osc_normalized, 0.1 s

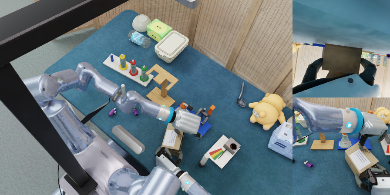R 267 -107 37, 87 35 -34, -41 90 -14, 82, tips 4 52 133, 5 151 140, -7 87 84, -25 86 81, -44 91 80. L 353 -127 100, 6 -12 -99, 42 -90 14, 74, tips -1 49 138, -1 141 146, 11 83 87, 29 84 82, 48 90 80. Camera -112 -302 1196, 38 34 -86, 67 -74 0

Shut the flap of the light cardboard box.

[0.000, 0.000, 0.000, 0.000, 0.000, 0.000, -0.45, 0.000, 0.000, 0.000, 0.000, 0.000, 0.000, 0.000, 0.000, 0.000, 0.000, 0.000, 0.000, 0.000, 0.000, 0.000, 0.001, -0.003, -0.029, 0.000, 0.000, 0.000, -0.68, 0.000, 0.000, 0.000, 0.000, 0.000, 0.000, 0.000, 0.000, 0.000, 0.000, 0.000, 0.000, 0.000, 0.000, 0.000]
